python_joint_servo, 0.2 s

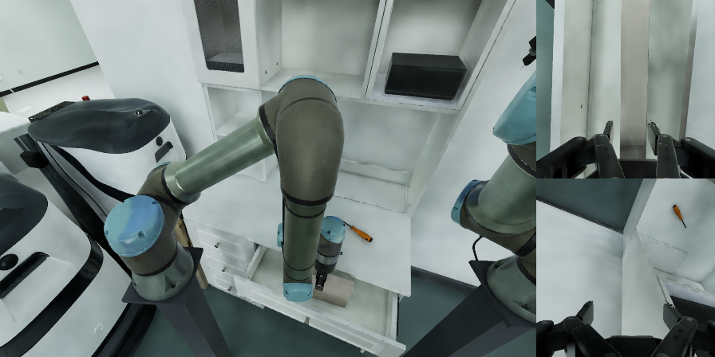R joints 46 -126 111 -96 -70 -41, 380 -500 670, 48 2 -88, -3 100 1, 88. L joints 1 -32 123 -181 -91 17, 138 -4 -6, 0 1 -100, 96 -27 0, 47. Camera -313 119 870, 76 8 -65, 8 -100 -4
right.servo_j([0.799, -2.206, 1.943, -1.682, -1.220, -0.723])
right.gripper.move(0.088)
left.servo_j([0.011, -0.564, 2.143, -3.153, -1.580, 0.294])
left.gripper.move(0.047)

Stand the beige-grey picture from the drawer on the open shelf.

left.servo_j([0.009, -0.549, 2.137, -3.162, -1.580, 0.292])
left.gripper.move(0.007)
